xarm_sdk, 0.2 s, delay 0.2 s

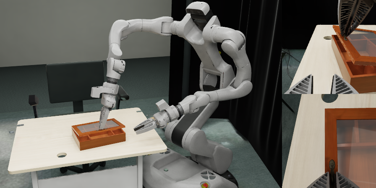R 630 -106 109, 35 5 -94, -29 -94 -16, 6. L 484 21 87, 86 -36 -35, -39 -92 0, 30. Base. Camera 1452 1184 847, -61 -71 -34, -76 65 0
right.set_servo_cartesian([629.5, -105.6, 109.1, -170.4, -18.2, -19.9])
right.set_gripper_position(44)
left.set_servo_cartesian([484.4, 20.8, 87.1, -179.4, -69.6, -23.4])
left.set_gripper_position(210)
base.move(0.0, 0.0, 0.0)

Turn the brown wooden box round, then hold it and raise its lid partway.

right.set_servo_cartesian([632.8, -96.0, 114.7, -168.4, -18.0, -24.3])
right.set_gripper_position(0)
left.set_servo_cartesian([490.3, 9.4, 81.7, -179.4, -69.8, -24.3])
left.set_gripper_position(205)
base.move(-0.3, 0.0, 0.0)
